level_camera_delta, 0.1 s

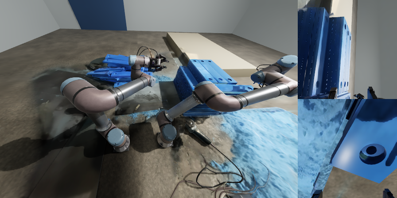R 1024 459 568, 54 82 21, -42 4 91, 87. L 168 357 693, 93 21 30, 20 -98 6, 47. Camera 893, 3 77 64, 100 -4 0

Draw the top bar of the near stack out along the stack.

R517509533507506497499 L500500500500500500501
